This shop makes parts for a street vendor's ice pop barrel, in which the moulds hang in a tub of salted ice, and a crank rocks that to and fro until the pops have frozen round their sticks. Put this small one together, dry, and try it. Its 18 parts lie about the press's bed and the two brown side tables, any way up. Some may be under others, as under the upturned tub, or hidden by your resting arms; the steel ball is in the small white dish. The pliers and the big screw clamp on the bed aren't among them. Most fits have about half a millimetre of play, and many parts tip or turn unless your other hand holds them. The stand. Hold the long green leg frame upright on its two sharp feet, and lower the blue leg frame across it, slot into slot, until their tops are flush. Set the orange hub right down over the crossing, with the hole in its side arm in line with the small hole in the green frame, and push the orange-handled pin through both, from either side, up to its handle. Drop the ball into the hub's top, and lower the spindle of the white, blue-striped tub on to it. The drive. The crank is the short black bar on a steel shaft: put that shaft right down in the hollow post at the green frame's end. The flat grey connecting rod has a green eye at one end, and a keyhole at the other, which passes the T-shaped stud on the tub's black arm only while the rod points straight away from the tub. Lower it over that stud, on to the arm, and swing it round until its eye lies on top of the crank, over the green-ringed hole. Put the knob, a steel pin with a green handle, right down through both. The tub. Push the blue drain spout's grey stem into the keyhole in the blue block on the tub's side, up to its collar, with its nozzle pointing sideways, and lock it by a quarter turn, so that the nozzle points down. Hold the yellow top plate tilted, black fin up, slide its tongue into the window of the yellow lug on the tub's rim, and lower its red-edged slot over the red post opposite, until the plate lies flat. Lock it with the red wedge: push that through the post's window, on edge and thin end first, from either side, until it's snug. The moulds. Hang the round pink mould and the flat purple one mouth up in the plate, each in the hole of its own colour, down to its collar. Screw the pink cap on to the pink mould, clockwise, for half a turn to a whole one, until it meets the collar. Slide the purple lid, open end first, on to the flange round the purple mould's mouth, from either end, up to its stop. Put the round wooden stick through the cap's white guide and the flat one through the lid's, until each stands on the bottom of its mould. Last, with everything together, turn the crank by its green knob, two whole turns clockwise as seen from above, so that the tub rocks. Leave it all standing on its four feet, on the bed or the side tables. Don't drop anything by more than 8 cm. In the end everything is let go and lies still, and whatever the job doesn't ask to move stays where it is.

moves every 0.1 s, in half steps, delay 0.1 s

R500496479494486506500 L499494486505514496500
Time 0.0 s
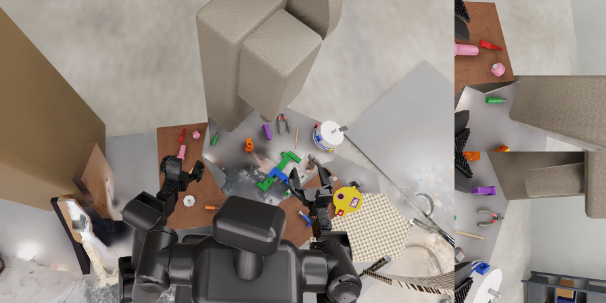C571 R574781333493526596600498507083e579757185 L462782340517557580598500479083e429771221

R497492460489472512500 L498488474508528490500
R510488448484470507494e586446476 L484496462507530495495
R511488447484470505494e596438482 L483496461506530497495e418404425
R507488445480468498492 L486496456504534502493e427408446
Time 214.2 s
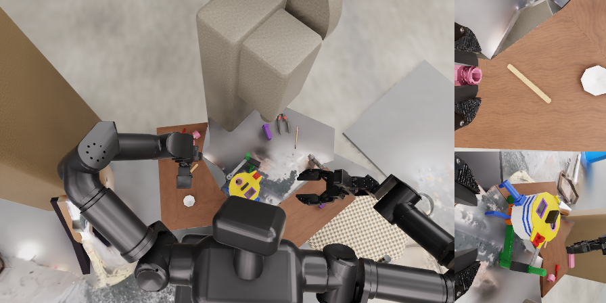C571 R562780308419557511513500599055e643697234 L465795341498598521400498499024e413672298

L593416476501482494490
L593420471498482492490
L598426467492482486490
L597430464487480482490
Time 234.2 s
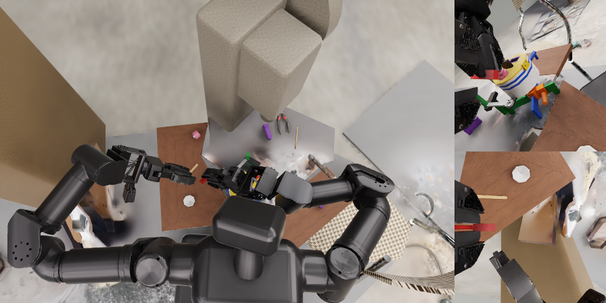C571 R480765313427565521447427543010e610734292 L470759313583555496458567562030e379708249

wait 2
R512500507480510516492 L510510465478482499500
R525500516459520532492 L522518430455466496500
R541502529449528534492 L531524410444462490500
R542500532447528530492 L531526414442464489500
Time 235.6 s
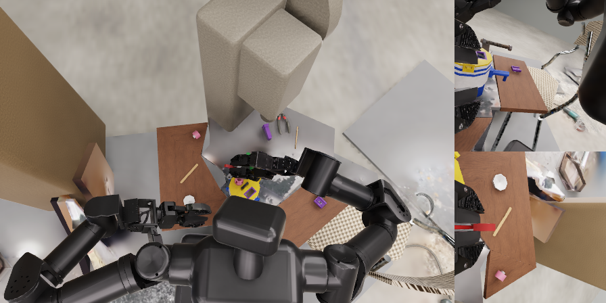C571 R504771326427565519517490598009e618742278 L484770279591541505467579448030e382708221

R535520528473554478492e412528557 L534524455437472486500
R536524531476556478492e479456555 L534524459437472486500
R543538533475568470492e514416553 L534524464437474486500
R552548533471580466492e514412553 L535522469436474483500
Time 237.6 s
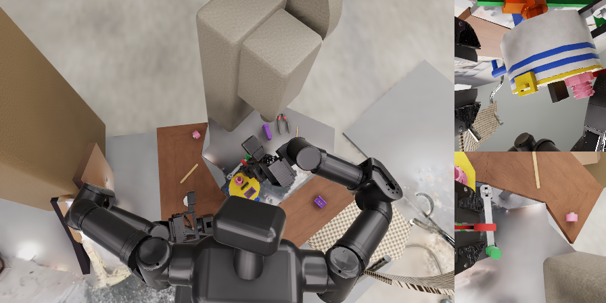C571 R517781330467588535574501568010e612732291 L518791285597509520513403481034e394729280

L525510534464496487500
L509500512491498495500
hold
hold
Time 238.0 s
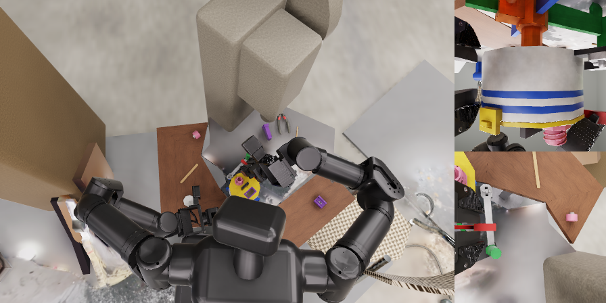C571 R517781330467588535574501568010e613731292 L522793290597506522506400502034e398732285

hold
hold
hold
hold
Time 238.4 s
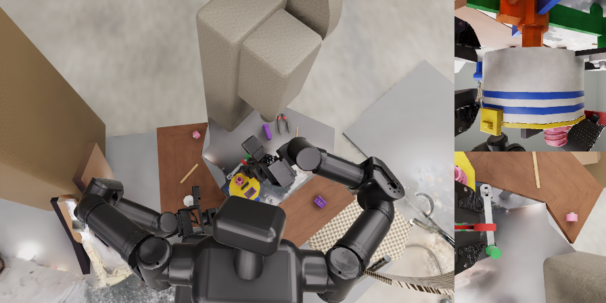C571 R517781330467588535574501568010e613731292 L522793290597506522506400502034e398732285

hold
L515500501
L528500504
L529498505500498500500
L523500504
L518500501
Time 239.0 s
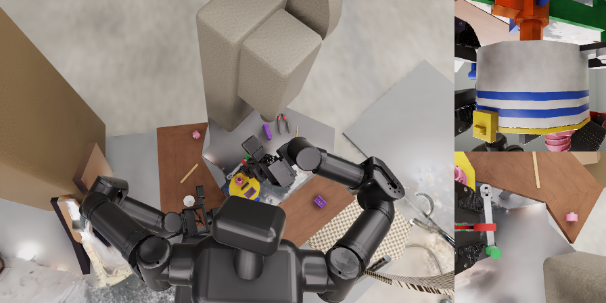C571 R517781330467588535574501568010e613730292 L527793291597506523505400502034e401734287

L512500500
L511500501499498502500
L512502502
L515500501
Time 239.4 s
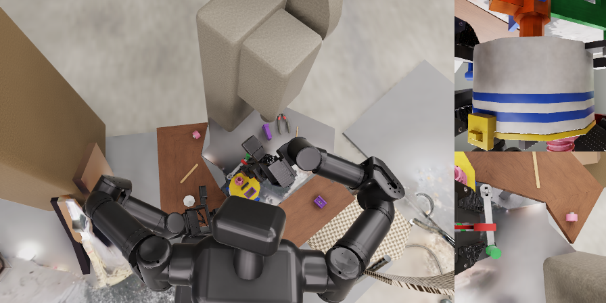C571 R517781330467588535574501568010e613730292 L529793291597506523506400502034e402736288

L514500503
L510502503
L504502502
hold
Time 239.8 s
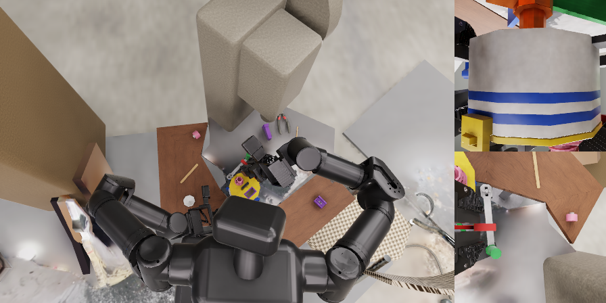C571 R517781330467588535574501568010e613730292 L532793291597506523506400502034e404737289

L500502500499500502466
L500502500499500502466
L500502500500500500475
L500500500500500500488
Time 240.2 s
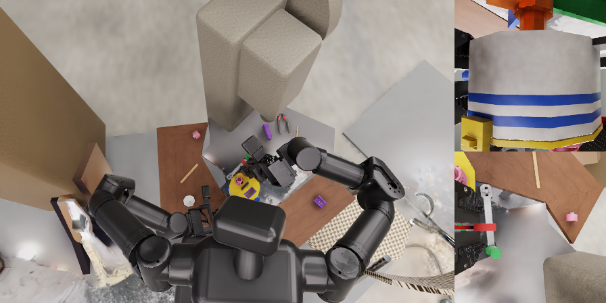C571 R517781330467588535574501568010e613730292 L532793291597507523506400502013e404737289

L500500500500500500488
L500500500500500500488
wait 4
R505500496500498500491
R508500490499496502491
R509500491
R506500494
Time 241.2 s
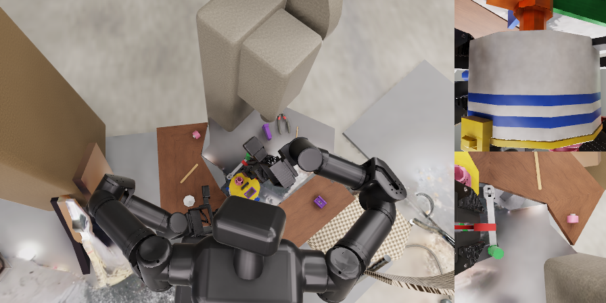C571 R518781329466588534573502569010e614730291 L532793291597507523506400502013e404737289

R503500495
R504500493
R507500492
R508500489
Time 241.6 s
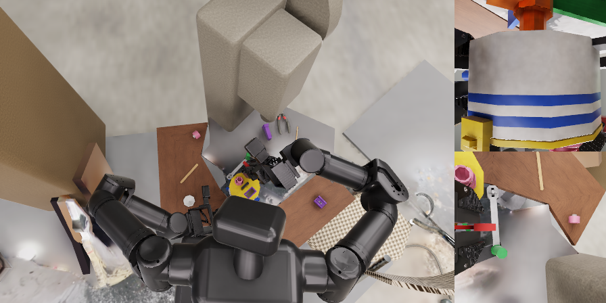C571 R519781328466588534572502569010e615730290 L532793291597507523506400502013e404737289

R510502490
R510502490
R508502489
R508502489
